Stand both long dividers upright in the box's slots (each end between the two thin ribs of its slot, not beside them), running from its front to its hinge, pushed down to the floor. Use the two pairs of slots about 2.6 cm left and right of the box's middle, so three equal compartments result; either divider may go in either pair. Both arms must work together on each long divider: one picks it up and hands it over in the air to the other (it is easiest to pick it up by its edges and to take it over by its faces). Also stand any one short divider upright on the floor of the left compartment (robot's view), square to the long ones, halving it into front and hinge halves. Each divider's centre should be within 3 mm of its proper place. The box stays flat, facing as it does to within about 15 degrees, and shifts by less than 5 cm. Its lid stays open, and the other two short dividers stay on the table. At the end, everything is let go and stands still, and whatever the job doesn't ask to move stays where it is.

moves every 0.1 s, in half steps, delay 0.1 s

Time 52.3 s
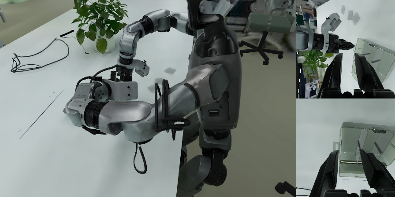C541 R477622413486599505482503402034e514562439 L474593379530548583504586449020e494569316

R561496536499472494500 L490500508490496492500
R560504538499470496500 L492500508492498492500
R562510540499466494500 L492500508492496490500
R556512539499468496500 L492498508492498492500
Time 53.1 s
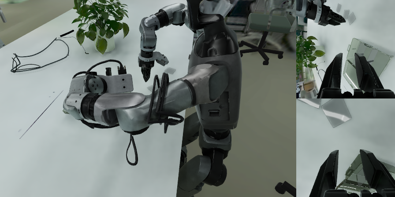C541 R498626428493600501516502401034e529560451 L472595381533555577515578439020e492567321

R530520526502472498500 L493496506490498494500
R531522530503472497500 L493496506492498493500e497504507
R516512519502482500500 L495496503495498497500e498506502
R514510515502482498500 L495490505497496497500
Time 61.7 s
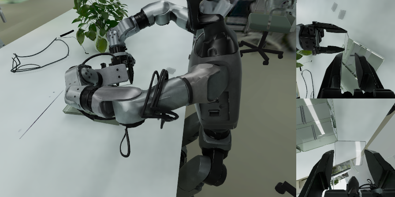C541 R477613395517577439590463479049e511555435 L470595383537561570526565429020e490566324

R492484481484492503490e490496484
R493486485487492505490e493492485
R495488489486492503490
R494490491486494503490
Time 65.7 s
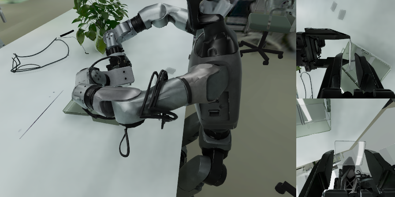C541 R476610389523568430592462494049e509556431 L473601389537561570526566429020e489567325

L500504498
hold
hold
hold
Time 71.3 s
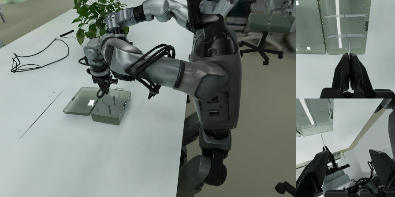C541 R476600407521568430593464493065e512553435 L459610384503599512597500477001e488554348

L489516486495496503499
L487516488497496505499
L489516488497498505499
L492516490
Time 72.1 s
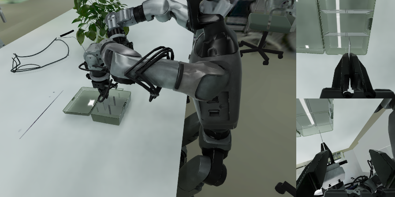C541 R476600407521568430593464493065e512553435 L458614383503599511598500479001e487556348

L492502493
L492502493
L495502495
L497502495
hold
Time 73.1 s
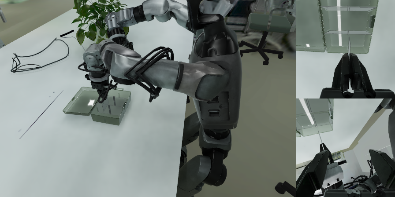C541 R476600407521568430593464493065e512553435 L457614382501599510598501480001e487557348

L498508502494498501499
L498508500495496503499
L498506498
L500506500
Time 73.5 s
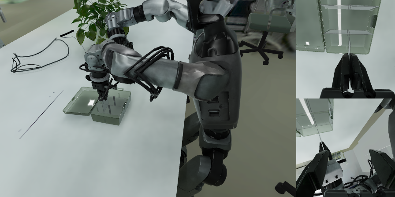C541 R476600407521568430593464493065e512553435 L457615382500600507598502481001e487557349

L500506502
L501502504
hold
hold
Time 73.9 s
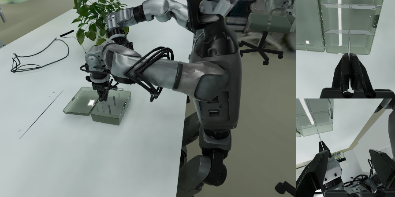C541 R476600407521568430593464493065e512553435 L457616382499600506598502482001e487558350

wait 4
L500502502
L502504502
L502506502
L502508500
L502510500
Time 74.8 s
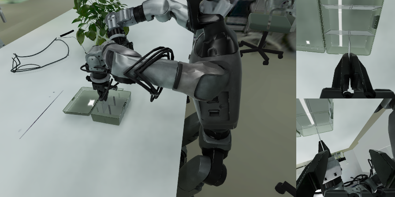C541 R476600407521568430593464493065e512553435 L457616382499600506598502482001e487558350

L502510502
L502510502
L500512502
L500512502
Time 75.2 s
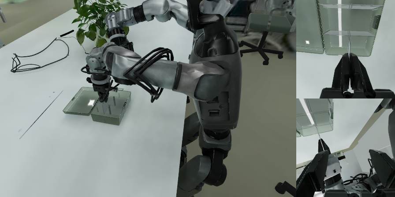C541 R476600407521568430593464493065e512553435 L457618382499600506598502482001e487559350

L500514502
L500510500
L500510500
L500510500
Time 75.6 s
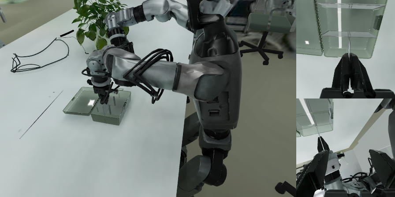C541 R476600407521568430593464493065e512553435 L457620382499600506598502482001e487560350

L500510500
L500512502
L500512502
L500510502
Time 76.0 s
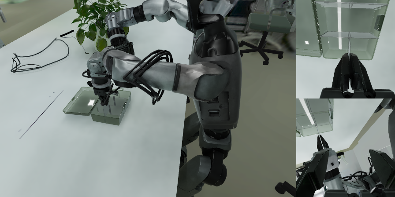C541 R476600407521568430593464493065e512553435 L457622382499600506598502482001e487561350

L500504500
hold
hold
hold
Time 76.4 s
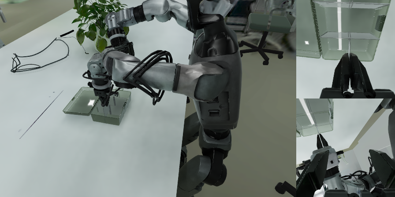C541 R476600407521568430593464493065e512553435 L457623382499600506598502482001e487562351

L500502500500502500499
L500504500
L500504500500504500499
L500504500
L500506500
L500508498
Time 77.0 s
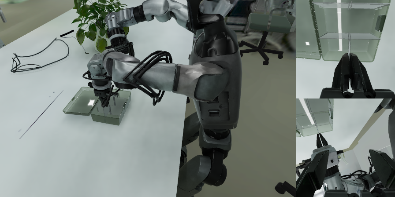C541 R476600407521568430593464493065e512553435 L457623382499600507598502480001e487562350

L500508498
L500508500
L500510500
L500514500
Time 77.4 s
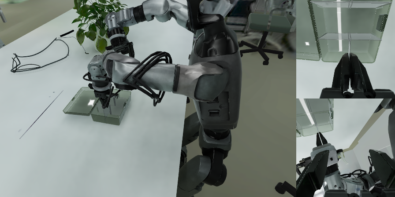C541 R476600407521568430593464493065e512553435 L457624382500600507598502480001e487563350

L498514498
L498514498
L498510498
L500512500
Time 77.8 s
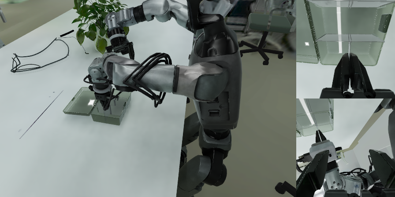C541 R476600407521568430593464493065e512553435 L457627382500600507598502480001e487565351

L500512500
L500510498
L498508498
L498510498
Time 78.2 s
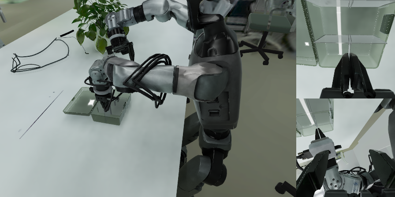C541 R476600407521568430593464493065e512553435 L457628382500600507598502480001e487566351

L498510498
L500510500
L500510498
L500512498
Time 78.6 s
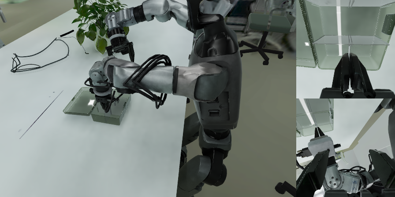C541 R476600407521568430593464493065e512553435 L457629382500600507598502480001e487567351

L500500500
hold
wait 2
L502500500500500500523
L500498500500500500523
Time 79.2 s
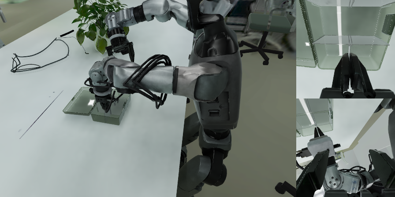C541 R476600407521568430593464493065e512553435 L457630382499600507598502480004e487567351

L500490500500500500516
L498482500
L498456500
L500436500
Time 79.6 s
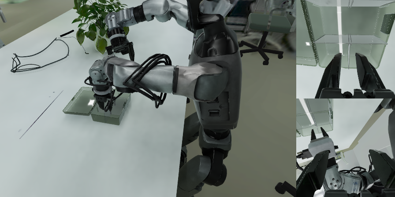C541 R476600407521568430593464493065e512553435 L457627382499600507598503479023e487565351

L502414500
L504406499
L506438499
L506476499
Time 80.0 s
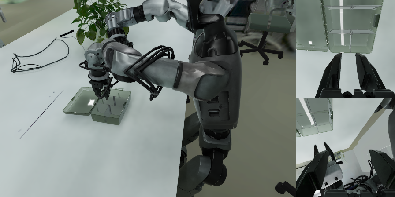C541 R476600407521568430593464493065e512553435 L456613383497600507598504479023e488557350

L506498499
hold
hold
hold
hold
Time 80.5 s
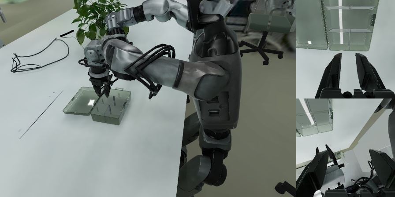C541 R476600407521568430593464493065e512553435 L457611382499600506598503479023e488555350

hold
hold
hold
hold
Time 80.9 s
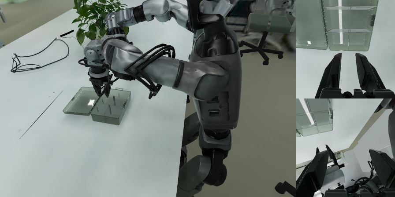C541 R476600407521568430593464493065e512553435 L457611382499600506598502480023e488555350

hold
hold
hold
hold
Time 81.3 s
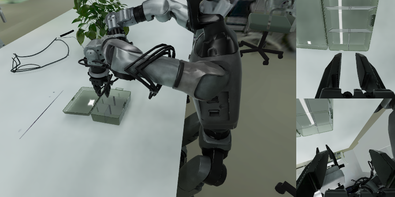C541 R476600407521568430593464493065e512553435 L457611382499600506598503480023e488555350

hold
hold
hold
hold
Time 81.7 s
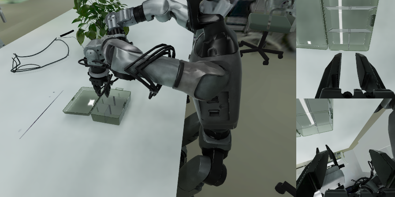C541 R476600407521568430593464493065e512553435 L457611382499600506598503480023e488555350

done
